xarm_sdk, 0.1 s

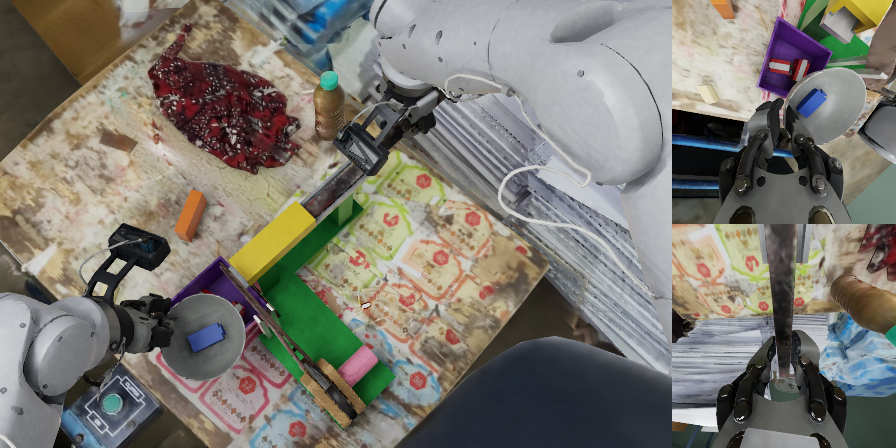R 485 -332 142, 0 0 -100, 100 8 0, 20. L 472 94 125, 0 -39 -92, -86 -46 19, 2. Camera 205 23 998, 25 -21 -95, -64 -77 0
right.set_servo_cartesian([485.1, -332.4, 142.3, -179.9, 0.0, 94.8])
right.set_gripper_position(142)
left.set_servo_cartesian([472.1, 93.5, 124.9, 168.1, -19.8, -57.6])
left.set_gripper_position(15)

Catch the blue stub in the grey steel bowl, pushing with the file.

right.set_servo_cartesian([488.2, -359.6, 142.1, -180.1, -0.3, 94.6])
right.set_gripper_position(0)
left.set_servo_cartesian([435.8, 106.1, 120.4, 168.2, -19.5, -57.9])
left.set_gripper_position(0)
